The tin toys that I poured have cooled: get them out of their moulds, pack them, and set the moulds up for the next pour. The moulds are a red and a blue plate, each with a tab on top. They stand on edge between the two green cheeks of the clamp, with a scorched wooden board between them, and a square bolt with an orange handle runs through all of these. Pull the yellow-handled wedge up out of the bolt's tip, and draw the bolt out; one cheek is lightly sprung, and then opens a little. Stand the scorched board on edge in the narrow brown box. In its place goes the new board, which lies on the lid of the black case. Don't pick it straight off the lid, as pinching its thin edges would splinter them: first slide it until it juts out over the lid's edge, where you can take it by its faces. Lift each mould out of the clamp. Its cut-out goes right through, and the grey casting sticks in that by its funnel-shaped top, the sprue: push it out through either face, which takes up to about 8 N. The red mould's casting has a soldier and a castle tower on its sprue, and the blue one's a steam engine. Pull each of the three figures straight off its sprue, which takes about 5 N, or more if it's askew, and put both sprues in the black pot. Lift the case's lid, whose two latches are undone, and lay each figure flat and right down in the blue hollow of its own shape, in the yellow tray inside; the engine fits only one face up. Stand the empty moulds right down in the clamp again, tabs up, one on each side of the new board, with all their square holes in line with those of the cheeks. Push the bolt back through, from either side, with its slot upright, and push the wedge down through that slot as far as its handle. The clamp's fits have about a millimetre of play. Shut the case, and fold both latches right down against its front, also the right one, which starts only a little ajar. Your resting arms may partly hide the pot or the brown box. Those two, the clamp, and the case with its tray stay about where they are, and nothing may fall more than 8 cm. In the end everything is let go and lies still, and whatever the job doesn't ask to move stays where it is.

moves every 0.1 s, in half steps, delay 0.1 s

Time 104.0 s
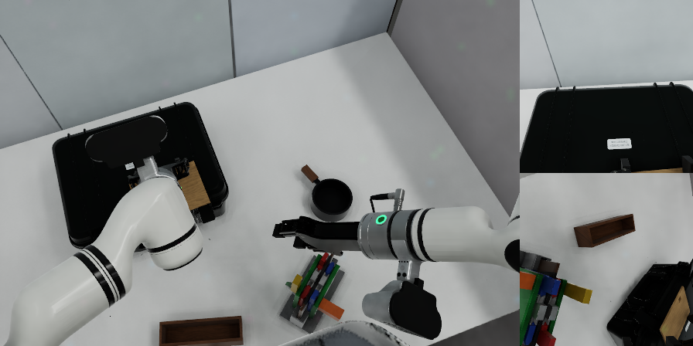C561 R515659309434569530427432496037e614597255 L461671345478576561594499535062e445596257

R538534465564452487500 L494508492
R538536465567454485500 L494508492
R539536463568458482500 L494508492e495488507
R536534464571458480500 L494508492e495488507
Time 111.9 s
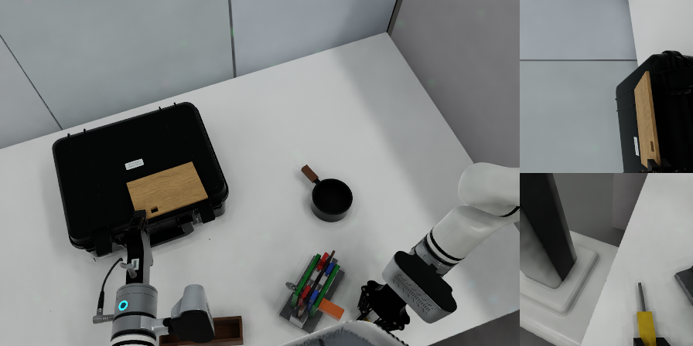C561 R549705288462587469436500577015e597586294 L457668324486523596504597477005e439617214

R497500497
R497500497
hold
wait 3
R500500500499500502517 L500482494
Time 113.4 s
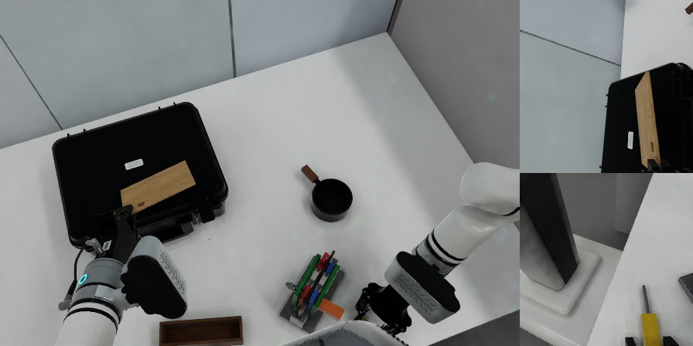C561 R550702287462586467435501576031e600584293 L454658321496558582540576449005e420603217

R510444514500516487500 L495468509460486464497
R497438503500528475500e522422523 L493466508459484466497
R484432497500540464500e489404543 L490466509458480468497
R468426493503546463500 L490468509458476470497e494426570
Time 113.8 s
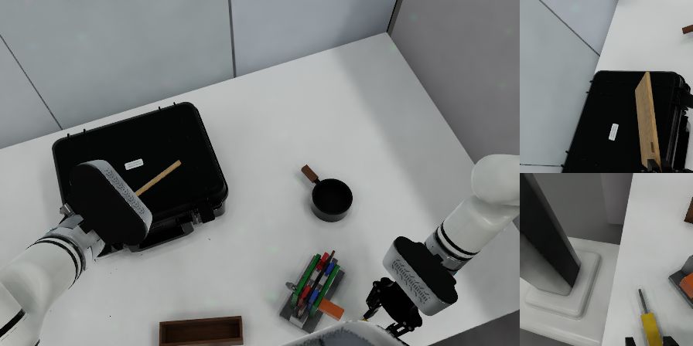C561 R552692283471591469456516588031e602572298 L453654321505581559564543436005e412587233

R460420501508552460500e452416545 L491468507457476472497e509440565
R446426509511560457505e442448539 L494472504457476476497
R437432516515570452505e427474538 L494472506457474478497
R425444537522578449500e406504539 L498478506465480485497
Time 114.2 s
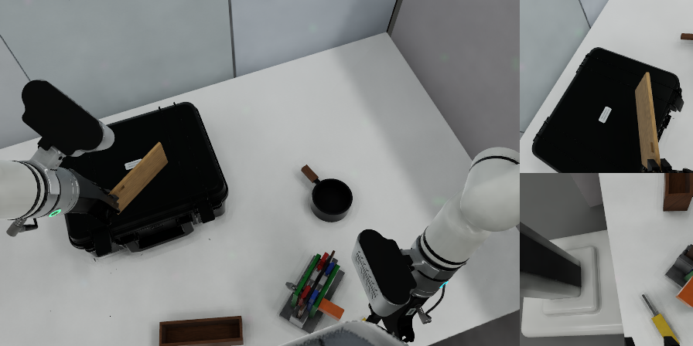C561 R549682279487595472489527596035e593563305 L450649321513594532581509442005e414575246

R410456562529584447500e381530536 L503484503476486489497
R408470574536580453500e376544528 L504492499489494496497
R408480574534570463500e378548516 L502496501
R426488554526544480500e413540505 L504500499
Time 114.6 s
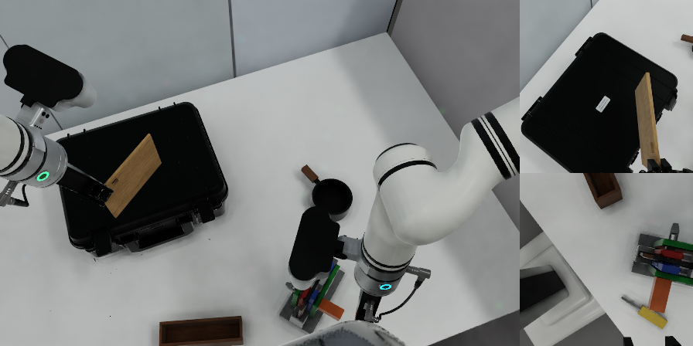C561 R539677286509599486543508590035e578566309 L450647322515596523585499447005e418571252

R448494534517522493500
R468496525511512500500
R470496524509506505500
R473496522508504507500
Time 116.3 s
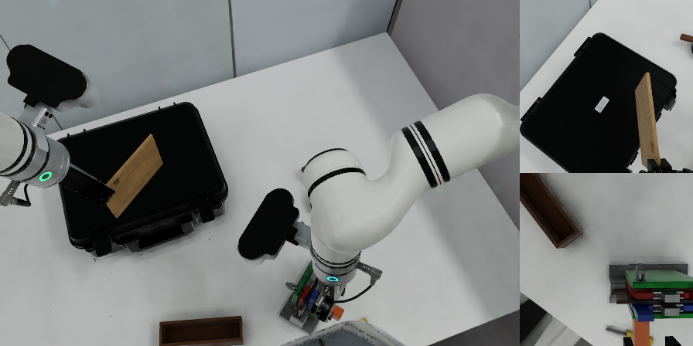C561 R533679291512599493552500586035e569572309 L450647322515596523585500447005e418571253

R502542494e512548483
R504534495e517546483
R507528492
R504514495
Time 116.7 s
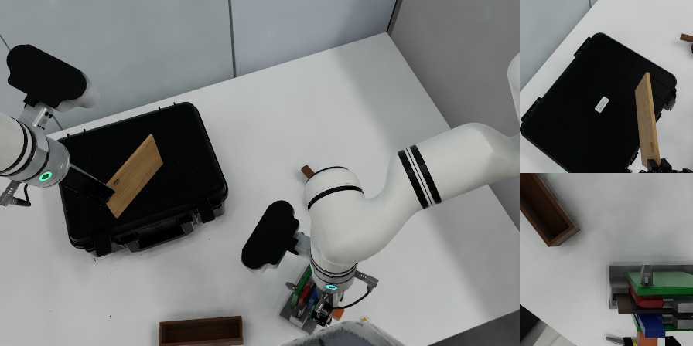C561 R533687290512599493552500586035e570579307 L450647322515596523585500447005e418571253

R501504498
R500502500499500502471
R498502499500500500471
R499500502500500500482
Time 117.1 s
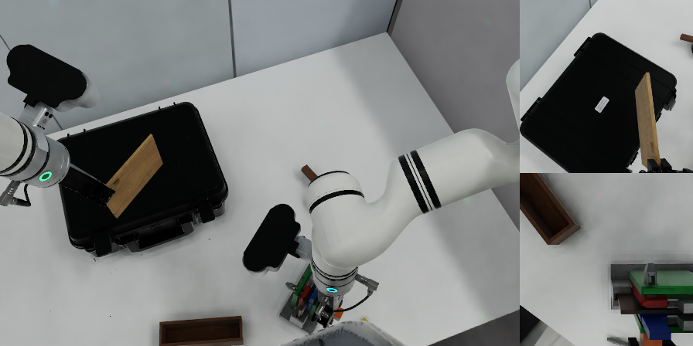C561 R533688290512599492552500585017e570580306 L450647322515596523585500447005e418571253

R499500502500500500490
R499500502500500500490
R499500502500500500490
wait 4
R508498496
R516498491
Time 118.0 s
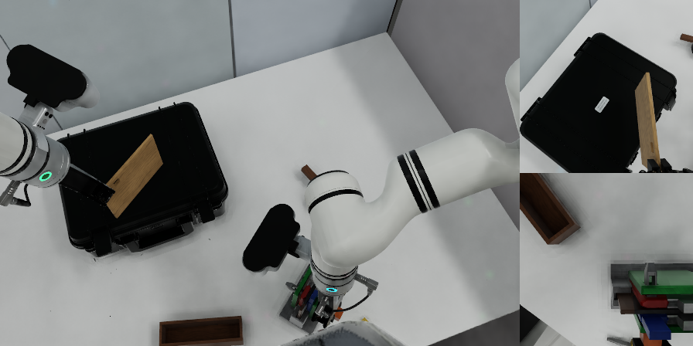C561 R533688290512599492552500586017e571580306 L450647322515596523585500447005e418571253

R532500482
R540500476e543516487
R548498472e551520482
R554500468
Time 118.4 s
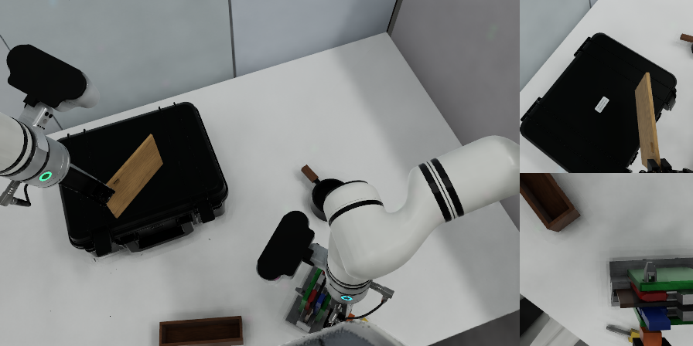C561 R540687286511599493551500586017e577582305 L450647322515596523585500447005e418571253

R554500468
R554500468
R553496481500508500490e560508474
R551494493500514500490e568504471
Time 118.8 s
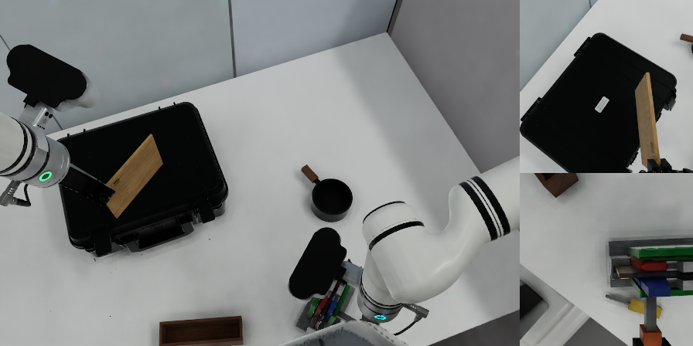C561 R549687281510599493553501585017e588582301 L450647322515596523585500447005e418571253

R567488520499534497490
R580482543497550497490
R579490558497562497490
R570502554497568497490
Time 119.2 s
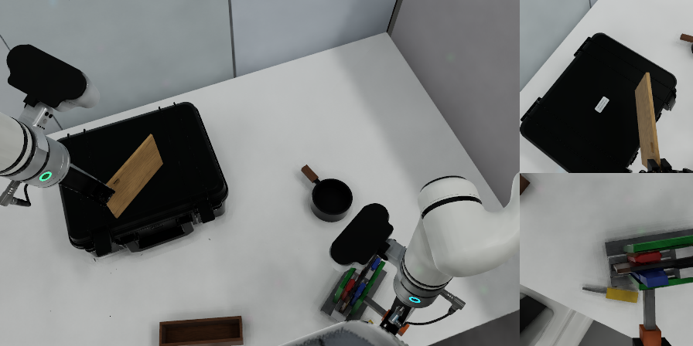C561 R561685287507599488577502564017e600579297 L450647322515596523585500447005e418571253

R537526540495568496490
R513546530492566493490
R492564516491558495490
R484572509493552495490
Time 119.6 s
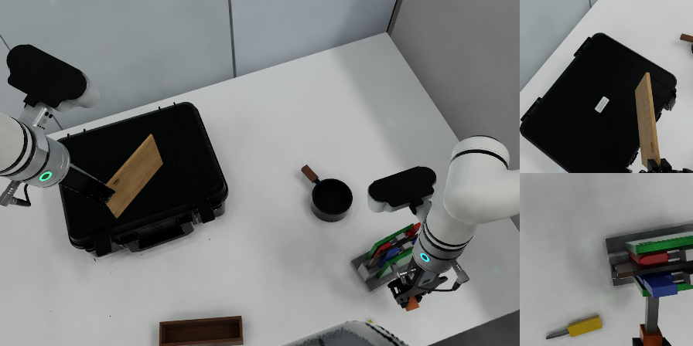C561 R565689295504598483595502532017e604578294 L450647322515596523585500447005e418571253

R500500500500500500490
R500500500500500500489
R499506504496516499490
R501516503499512497490
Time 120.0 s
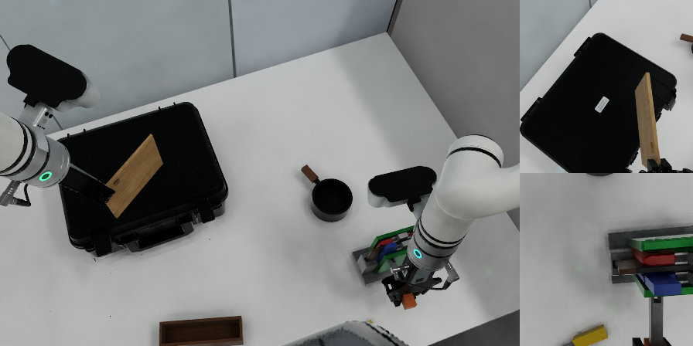C561 R563694296501598481598502518017e603580294 L450647322515596523585500447005e418571253

R503502497499500497490
R505502498
R506500496
R504500495
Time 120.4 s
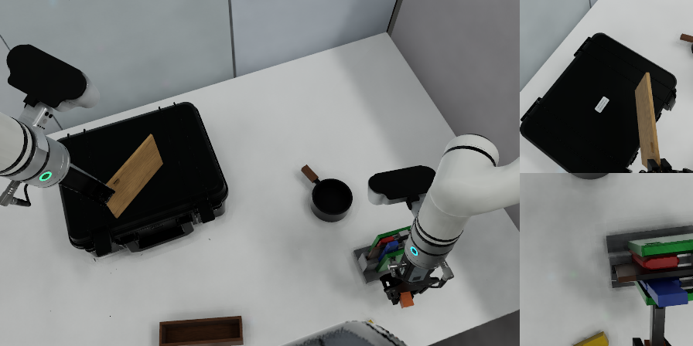C561 R563694296502598481598502518017e602581294 L450647322515596523585500447005e418571253

R503500497
R503500497
R503500497
R505498498496498499490
R507496498493494495490
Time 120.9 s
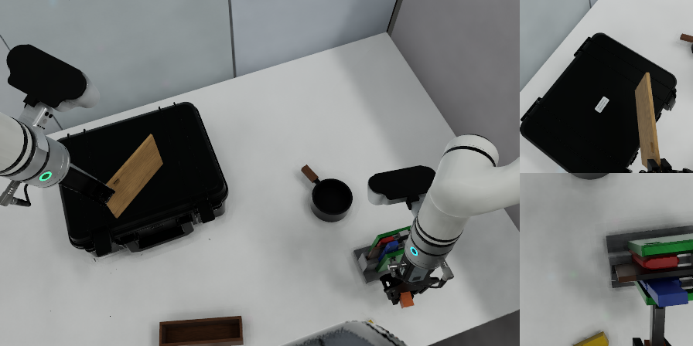C561 R564694296502598480598502519017e602581294 L450647322515596523585500447005e418571253

R507496498493494495490
R504494499493494495490
R504494499492494497490
R504494501492494497490
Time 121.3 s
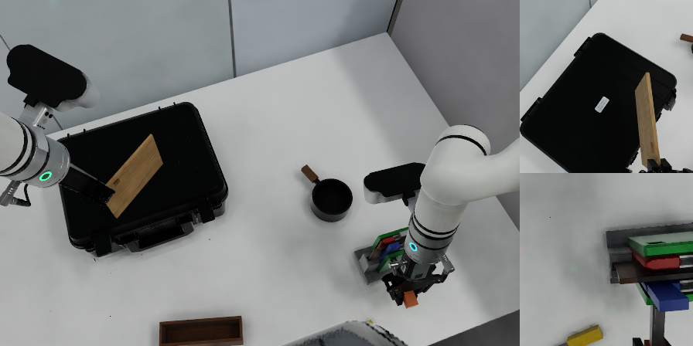C561 R565693296506597475597500524017e599581296 L450647322515596523585500447005e418571253

R499496502
R497498503
R497500503
R497500503
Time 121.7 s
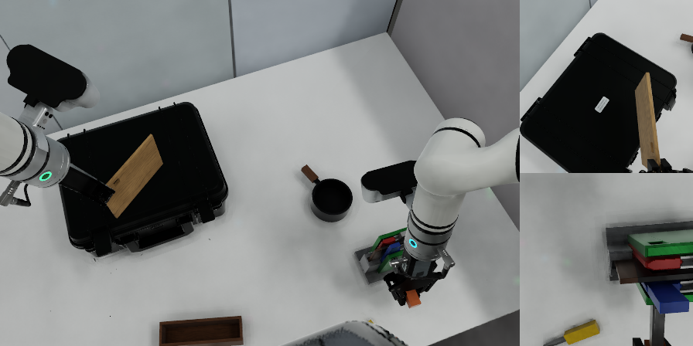C561 R566692296507596473597499525017e598581297 L450647322515596523585500447005e418571253

R497500503
R497500503
R497500503
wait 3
R500500500500496500508
R503500499501492503500
R503500491499494502500
R505500485
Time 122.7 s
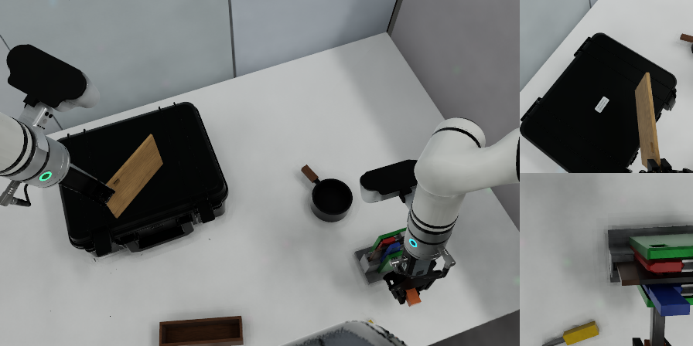C561 R566692296508596474596500528017e598581297 L450647322515596523585500447005e418571253

R506500483
R507500481
R507500479
R509500475
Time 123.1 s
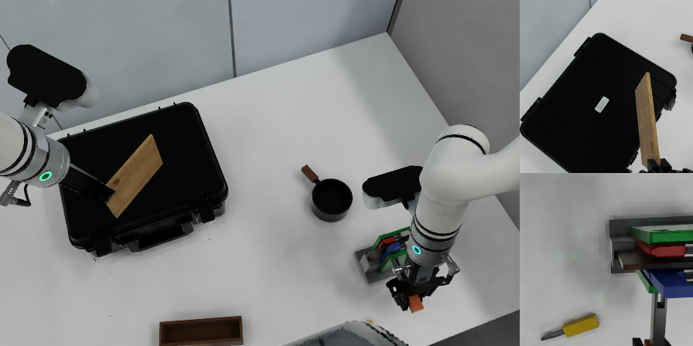C561 R566692293507596474596500528017e600581296 L450647322515596523585500447005e418571253

R511500476
R511500474
R508500484
R505500493
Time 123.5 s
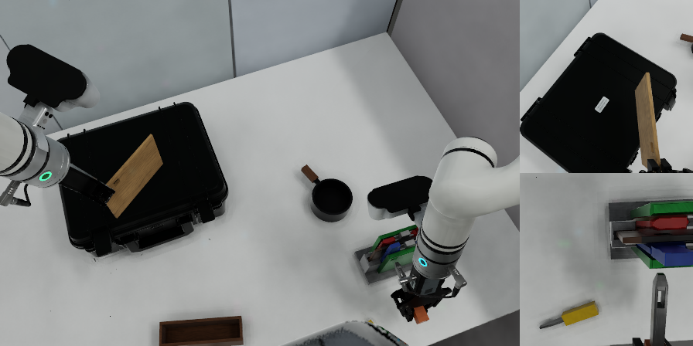C561 R568692288507596473596500528017e602581294 L450647322515596523585500447005e418571253

hold
hold
hold
R514492496503488499490
R527482495504476499490
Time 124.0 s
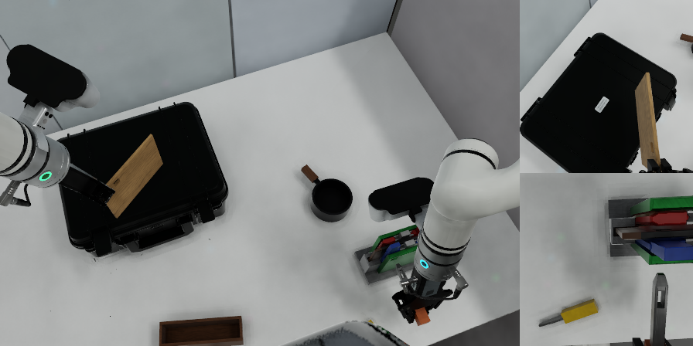C561 R569692288508596474595500531017e603579294 L450647322515596523585500447005e418571253

R551468493505458498490
R570456495508444494490
R580452494505432491490
R582452497504426489490
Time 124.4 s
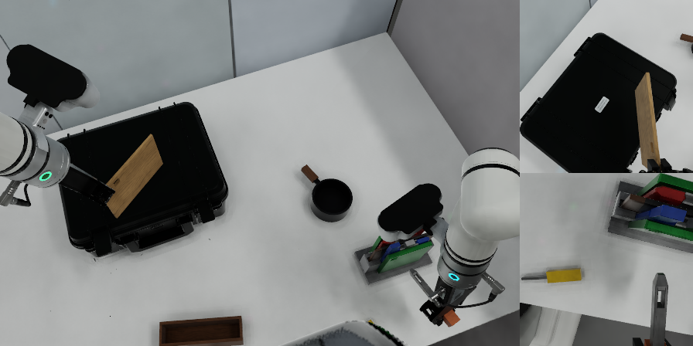C561 R581684287519597484575496566017e607573294 L450647322515596523585500447005e418571253

R565472508503424486490
R548492515502424484490
R519520526498424482490
R500542530494424481490e457578502
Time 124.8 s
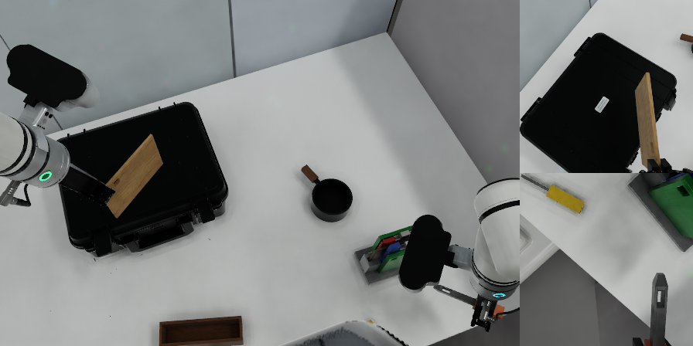C561 R593682289536593499528490596017e604573296 L450647322515596523585500447005e418571253

R480560538492428480490e443598495
R477572528489434477490
R472570524490446480490
R473564522493460485490
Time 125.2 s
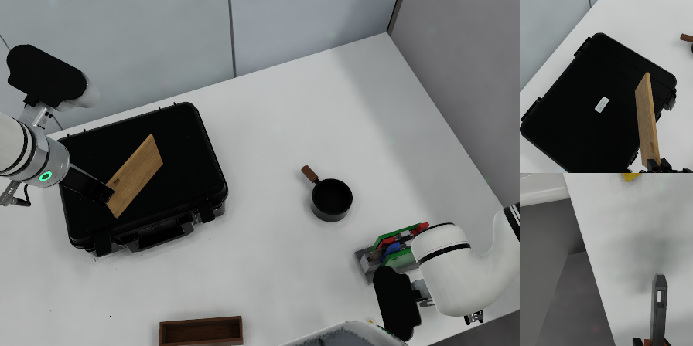C561 R590695297548587514479496598017e593588295 L450647322515596523585500447005e418571253

R482556509494478492490e474558465
R487550500498494499490e499554455
R502536488
R501526492
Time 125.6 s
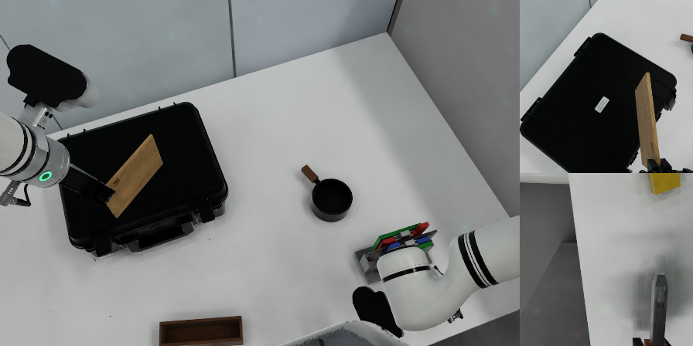C561 R588704299549586516470499595017e587597291 L450647322515596523585500447005e418571253

R497514497
R498504495e505512485
R499500497e507510486
R502500494
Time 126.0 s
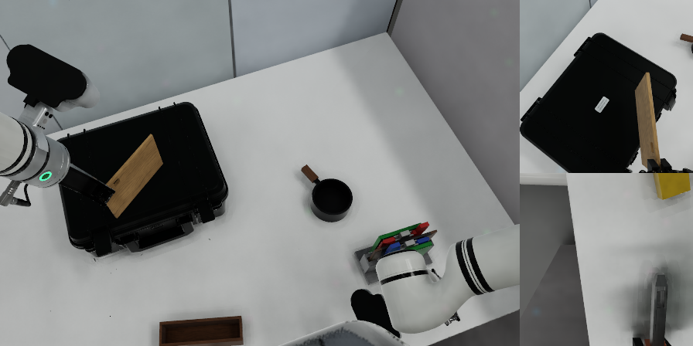C561 R588706299549586516470499595017e587599289 L450647322515596523585500447005e418571253

R499500496
hold
hold
hold
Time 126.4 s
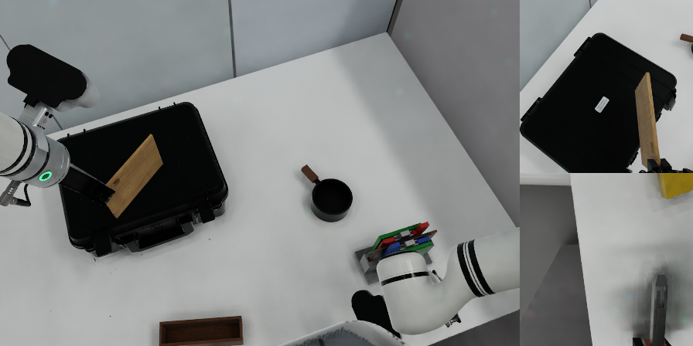C561 R588706299549586516470499595017e588599289 L450647322515596523585500447005e418571253

hold
R500500500500498500514
R500502500500498500505
hold
hold
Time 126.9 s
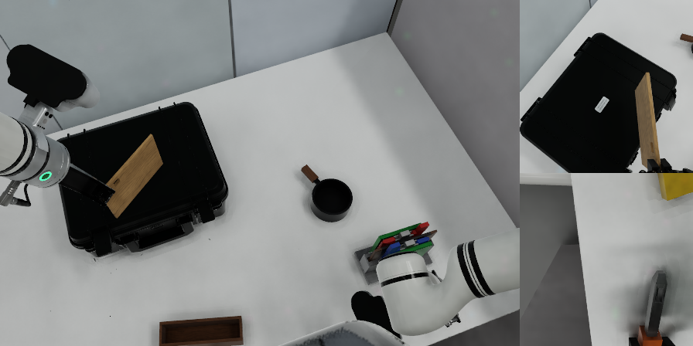C561 R588706299549586517469499595023e588599288 L450647322515596523585500447005e418571253

hold
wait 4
R500480500500500500506
R500462500500500500506
R499442510499502502514
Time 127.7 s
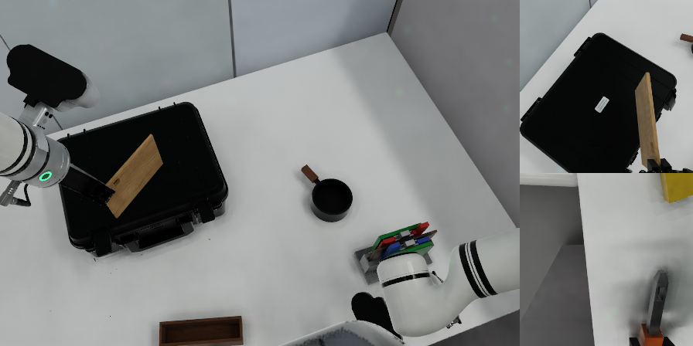C561 R587703298548586516469500595026e590597289 L450647322515596523585500447005e418571253

R495432515498502506511e541472504
R481416529497500516518e556450509
R476406532495502521513
R471404545494500523519
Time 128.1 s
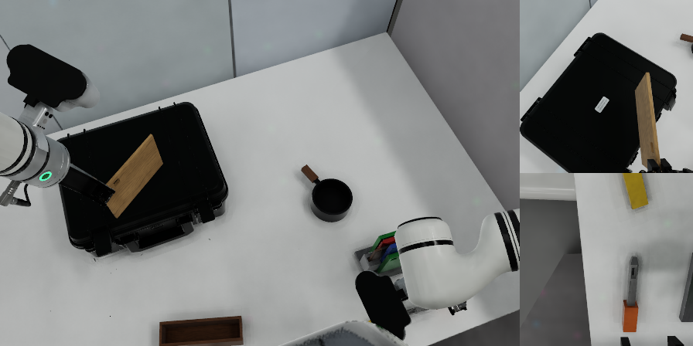C561 R582687301538592512469500595046e598588292 L450647322515596523585500447005e418571253

R468412548493500525513
R466436549492500529510
R464454549491502531505
R462482546491504531500
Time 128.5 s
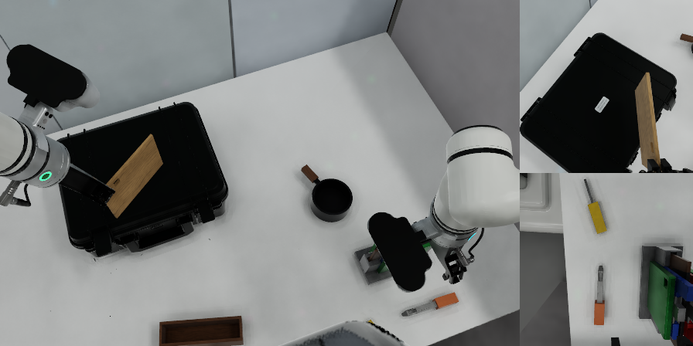C561 R573674311518598506467500594061e606574294 L450647322515596523585500447005e418571253

R462502546490502528500
R472508532492504523500
R477504524496504518500
R490502509497502508500
